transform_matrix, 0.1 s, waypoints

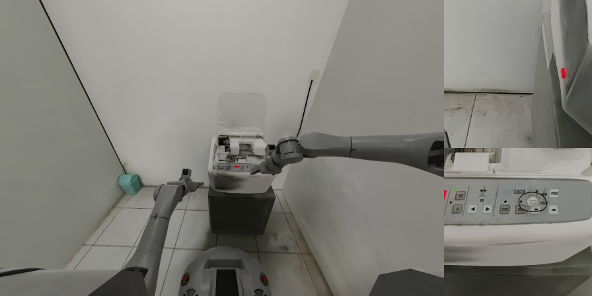R 455 -217 943, 56 0 -83, -1 -100 0, 119. L 509 214 804, 75 -2 -66, -1 -100 2, 119. Base. Camera -115 25 1452, 86 0 -51, 0 -100 1
right matrix: 0.831 -0.008 0.557 0.455 -0.009 -1.000 -0.001 -0.217 0.557 -0.004 -0.831 0.943; gripper: 0.119
left matrix: 0.656 -0.014 0.755 0.509 0.004 -1.000 -0.022 0.214 0.755 0.017 -0.656 0.804; gripper: 0.119
base: 0.000 0.000 0.000

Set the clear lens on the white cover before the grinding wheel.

right matrix: 0.830 0.001 0.557 0.456 0.001 -1.000 0.000 -0.217 0.557 0.001 -0.830 0.943
left matrix: 0.656 -0.014 0.754 0.509 0.004 -1.000 -0.022 0.214 0.755 0.017 -0.656 0.804
base: 0.014 0.006 0.000
